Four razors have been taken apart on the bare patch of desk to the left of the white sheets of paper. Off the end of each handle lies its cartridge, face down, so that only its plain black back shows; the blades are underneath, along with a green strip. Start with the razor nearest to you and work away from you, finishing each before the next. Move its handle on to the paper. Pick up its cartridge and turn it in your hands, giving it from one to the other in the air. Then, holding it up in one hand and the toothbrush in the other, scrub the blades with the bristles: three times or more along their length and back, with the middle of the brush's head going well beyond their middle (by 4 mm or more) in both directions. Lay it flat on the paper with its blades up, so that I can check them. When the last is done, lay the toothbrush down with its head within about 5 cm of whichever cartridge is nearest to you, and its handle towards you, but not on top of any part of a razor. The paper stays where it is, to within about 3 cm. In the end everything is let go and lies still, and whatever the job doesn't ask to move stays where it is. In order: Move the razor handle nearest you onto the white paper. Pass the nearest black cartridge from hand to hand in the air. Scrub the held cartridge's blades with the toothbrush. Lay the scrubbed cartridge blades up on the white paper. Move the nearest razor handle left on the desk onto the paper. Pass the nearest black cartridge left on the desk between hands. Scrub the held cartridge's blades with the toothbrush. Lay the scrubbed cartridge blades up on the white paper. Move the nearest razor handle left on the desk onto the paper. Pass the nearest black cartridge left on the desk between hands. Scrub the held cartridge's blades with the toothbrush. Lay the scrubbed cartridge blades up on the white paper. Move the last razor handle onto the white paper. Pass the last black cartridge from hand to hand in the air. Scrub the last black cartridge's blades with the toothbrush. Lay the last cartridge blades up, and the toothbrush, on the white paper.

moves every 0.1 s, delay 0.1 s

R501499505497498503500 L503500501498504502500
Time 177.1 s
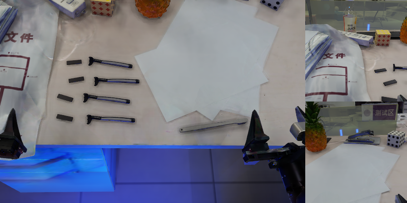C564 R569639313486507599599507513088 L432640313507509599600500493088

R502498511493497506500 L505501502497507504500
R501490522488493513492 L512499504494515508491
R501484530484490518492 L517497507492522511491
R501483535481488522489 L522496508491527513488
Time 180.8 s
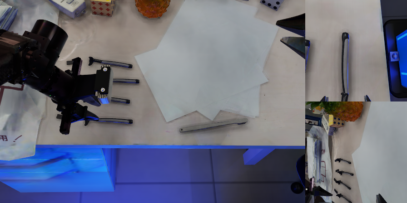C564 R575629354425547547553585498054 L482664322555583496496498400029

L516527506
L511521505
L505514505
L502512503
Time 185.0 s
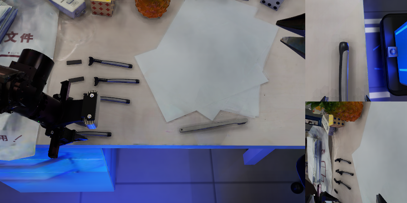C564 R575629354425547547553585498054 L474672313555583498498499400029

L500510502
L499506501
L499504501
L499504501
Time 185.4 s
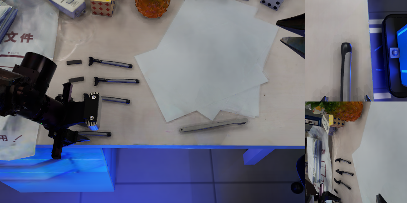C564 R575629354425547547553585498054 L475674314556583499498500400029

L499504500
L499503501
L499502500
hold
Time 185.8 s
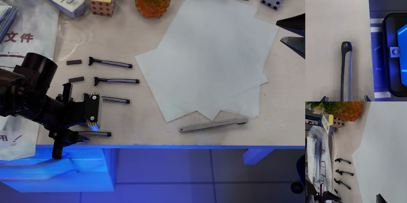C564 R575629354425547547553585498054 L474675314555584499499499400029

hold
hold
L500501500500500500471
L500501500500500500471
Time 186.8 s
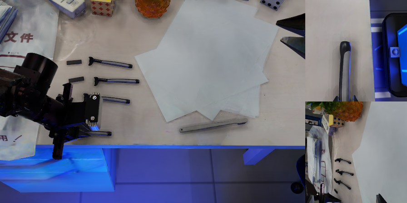C564 R575629354425547547553585498054 L474675314555584499499500400009

L508472503500499500492
L515462505
L531470512499494498492
L543481517499490498492
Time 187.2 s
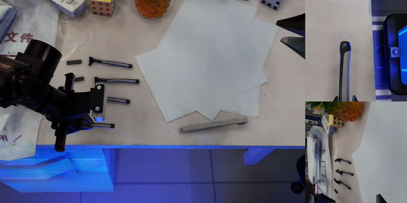C564 R575629354425547547553585498054 L477667316553585500500500400009

L553491523499486498492
L556493528500484498492
L558493530500483497492
L558492530500483497492
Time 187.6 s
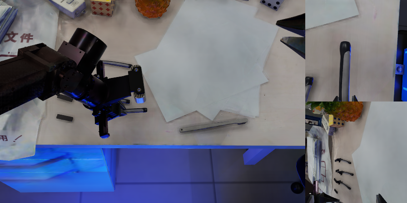C564 R575629354425547547553585498054 L497664324552585508515500401009

L558493529500483497492
L558494528500484498492
L549499524500487498492
L541505520500490498492
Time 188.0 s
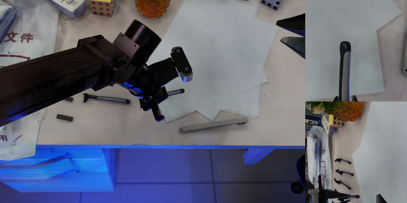C564 R575629354425547547553585498054 L517664334550585517532500405009

L530512516500494498492
L525515513501497498492
L518512509
L514509507
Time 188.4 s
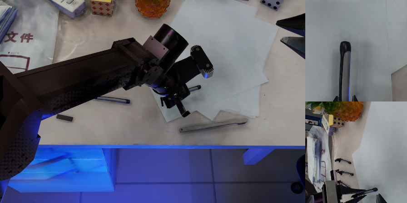C564 R575629354425547547553585498054 L529671340548586520540499408009

L509504505
L506502504
L504501502
L503501501
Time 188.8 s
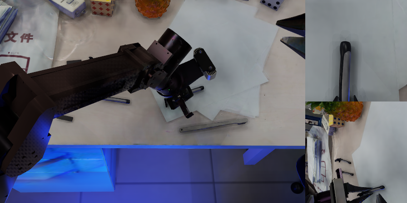C564 R575629354425547547553585498054 L532674341549584522540500409009

L502501501
hold
L501501500499501500516
L501500500499501500516
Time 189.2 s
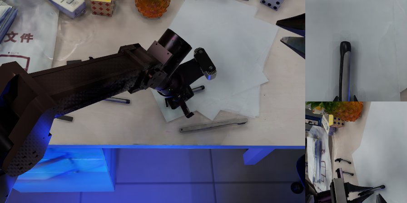C564 R575629354425547547553585498054 L532674342549584522540500409011

L501500499499500500511
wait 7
L498493499
L497486498
L490474496500502500500
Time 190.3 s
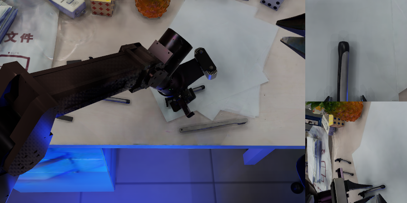C564 R575629354425547547553585498054 L532674341549585521540499408023

L485462496
L471467495502507499500
L457482492501511501500
L447494490500513502500
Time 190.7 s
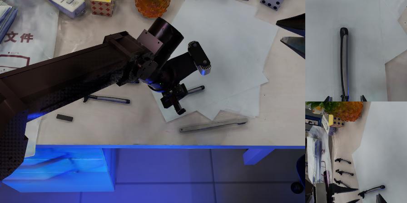C564 R575629354425547547553585498054 L524665338548586518536499407023

L447495489501514502500
L448494489502515501500
L450494488502516501500
L449495488502517501500
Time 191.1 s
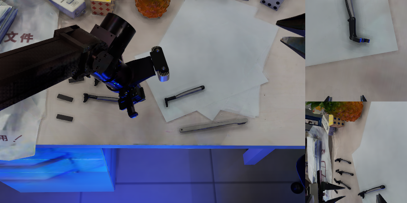C564 R575629354425547547553585498054 L502665334547588510522499403023

L448495487501517501500
L447496486501516501500
L447497486501516501500
L448497486501517501500
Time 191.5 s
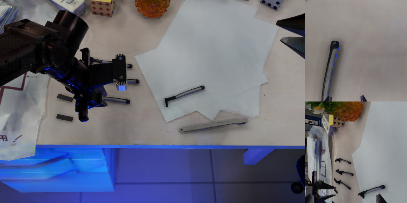C564 R575629354425547547553585498054 L481665330545590501505499400023

L448497486501517501500
L452498486501516501505
L456499487500515500505
L472501490500510500500
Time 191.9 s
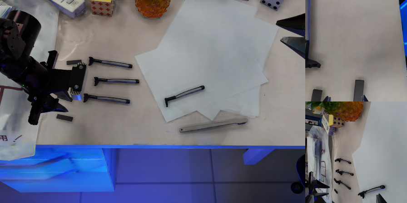C564 R575629354425547547553585498054 L460665326541591494488498401026

L486502493501507499500
L496501496501504499500
L499498499
L500498499
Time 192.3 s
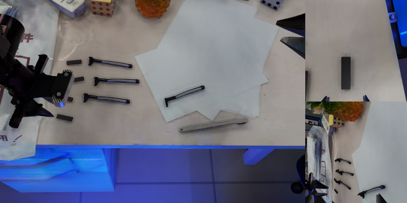C564 R575629354425547547553585498054 L455666324541591491481498402027

L500498500
L500498500
L500498500
L501498500
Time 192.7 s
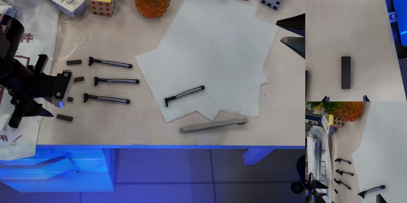C564 R575629354425547547553585498054 L455666324541591491480499402027

L501498500
L501498500
L501498500
hold
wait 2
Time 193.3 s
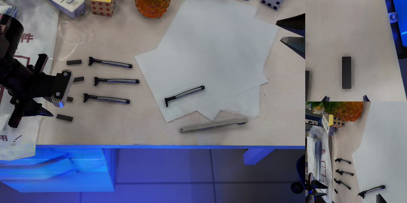C564 R575629354425547547553585498054 L455666324541591491480499402027

hold
L506509499
L512517498
L513522499
L510523500
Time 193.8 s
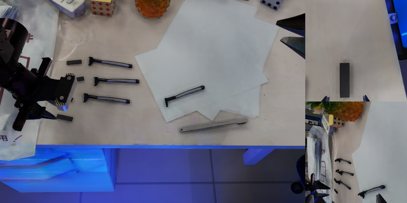C564 R575629354425547547553585498054 L457669323541591491480499402027

L505519501
L503515501
L502510500
L502508499
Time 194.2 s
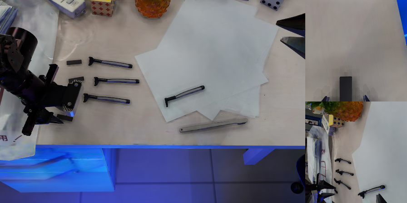C564 R575629354425547547553585498054 L459675323541591491480500402027

L501505499
L501504499
L500504499
L500504499
L500505499
L500504499
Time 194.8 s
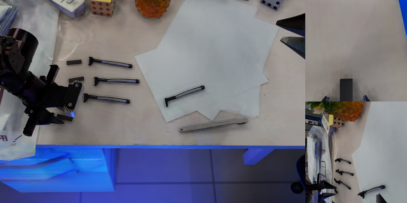C564 R575629354425547547553585498054 L459675323542590492480500402028

L500504499
L499504499
L499504499
L499504499500500501472
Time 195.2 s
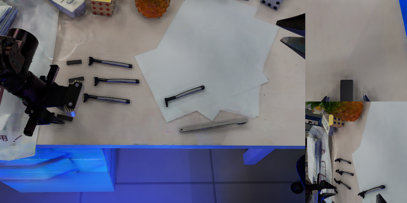C564 R575629354425547547553585498054 L459675323542590492481500402028

L499504499500500501472
L498504501500500502486
L497504502501500503491
L497504501501500503491
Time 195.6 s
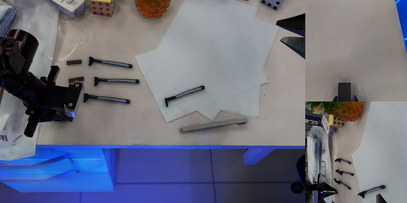C564 R575629354425547547553585498054 L460675323544590491481499402010

L497504501501500503491
R492499497499502504500 L497496502
R484497494498504508500 L498489502501500502491
R468493489496506516500 L507473505499497494491
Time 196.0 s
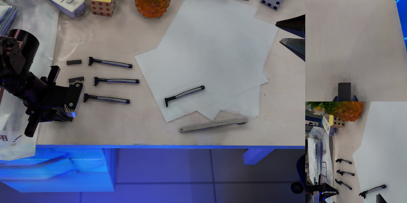C564 R575629354426547548552585497054 L460675323543590491481499402010

R456489485495508521500 L518459508497494486491
R451487485495510525500 L530451510495492478491
R452485487495511526500 L535450511493490474491
R453484488494512526500 L538450512493489471491
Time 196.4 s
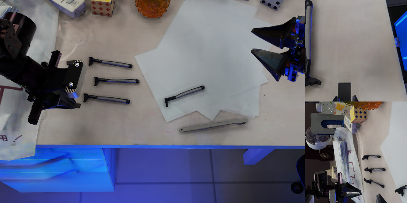C564 R557627346420530553526596486054 L468662327558581491487498401010

R454484488494513525500 L538450513492489470491
R454484488494514526500 L538449515493489470491
R455484488494514527500 L538447517493489470491
R457483489494514527500 L539446516494490470491
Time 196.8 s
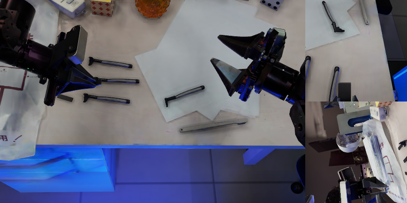C564 R536624338421510560494597476054 L481645332584554496501491400010

R458483489495515526500 L538445516494490470491
R463485495496513521500 L537444517494490470491
R468488501497511516500 L536442518495490470491
R473492508499508509500 L528451515496492476491
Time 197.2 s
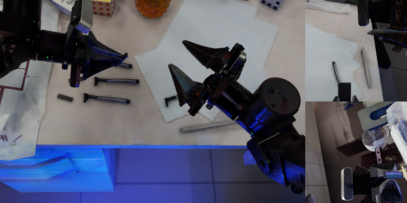C564 R518620333428495569465589471054 L496629338598521505510480403010

R475492511500505505500 L520459512498493482491
R482494511501504502500 L508477509498495491491
R488496508501503501500 L502488505500497496491
R495498506501503501500 L499493504501498498491
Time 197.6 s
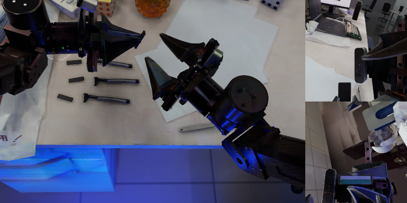C564 R508618335431492572460587471054 L503619341599503510511474404010

R500498504501503501500 L499494504502498499491
R502498503501503501500 L499495504502498499491
R502498502 L499495504502498499491
R502497502 L499496503
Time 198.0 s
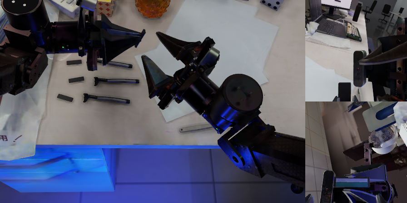C564 R507618336431492572460587471054 L503618341599503511511473404010

R502498502 L499497502
R501499502 L499498501
hold
hold
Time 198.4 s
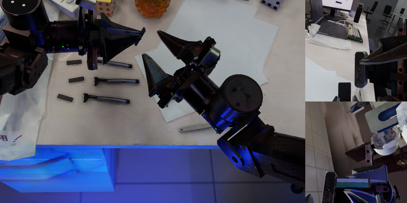C564 R508618336433491573459587473054 L503618341599502512512474404010

hold
R495501503
R490502506499499500500
R489501507
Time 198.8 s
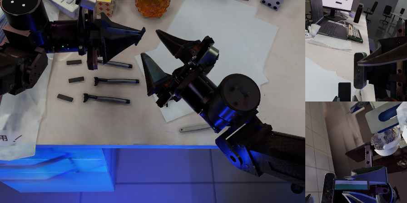C564 R506618337433491573459587473054 L503618341599502512512475404010

R490501507
R492502507
R494502506
R497501504
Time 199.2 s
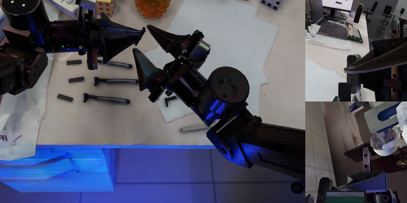C564 R503618340432491573459587473054 L503618341599502512512475404010

R498501502
hold
hold
R500501500499500500460
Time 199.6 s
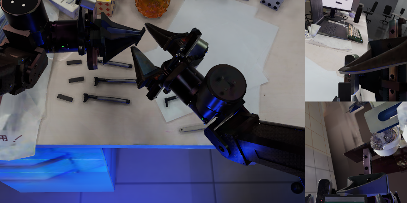C564 R502618341432491573459587473054 L503618341599502512512475404010

R500501500499500500460
R500500500499500500460
R501500501499500500463
R501500500499500500463
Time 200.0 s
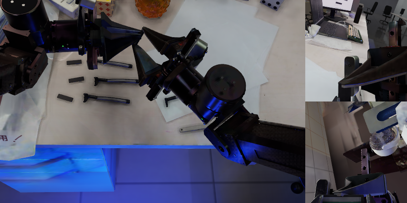C564 R502618341432492573459587472037 L503617342599502512512475404010

R501500500500500500463
hold
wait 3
L500500500500500500520
L500500500500500500520
